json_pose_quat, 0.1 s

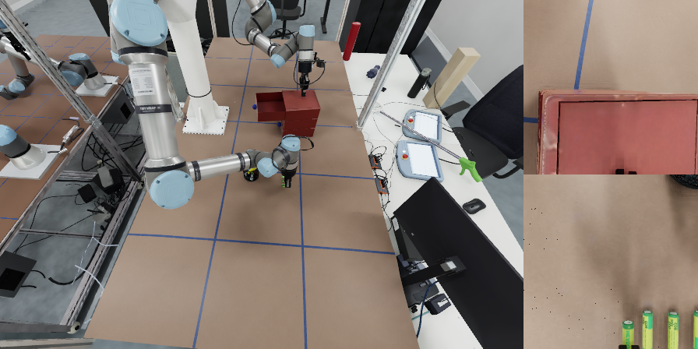R 520 -510 48, 5 0 -100, 2 100 0, 8. L 596 -12 232, 6 -42 -90, 14 -89 43, 8. Camera 431 -1133 1009, -4 58 -82, 100 6 0
{"right": {"position": [0.520, -0.510, 0.048], "rotation": [0.024, 0.009, 1.000, -0.001], "gripper": 0.008}, "left": {"position": [0.596, -0.012, 0.232], "rotation": [0.219, 0.973, 0.077, 0.014], "gripper": 0.008}}

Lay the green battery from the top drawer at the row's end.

{"right": {"position": [0.520, -0.513, 0.046], "rotation": [0.026, 0.006, 1.000, -0.001], "gripper": 0.000}}
